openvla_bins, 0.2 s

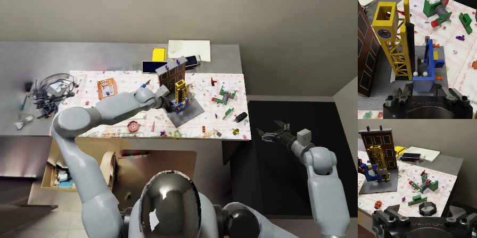R 409 26 1063, -35 -43 83, 91 -37 20, 101. L -22 -66 1271, 45 9 89, 55 75 -36, 38. Camera 1221, 0 -43 -90

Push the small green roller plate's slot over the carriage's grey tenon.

128 128 128 128 128 128 255 130 125 132 126 126 130 0
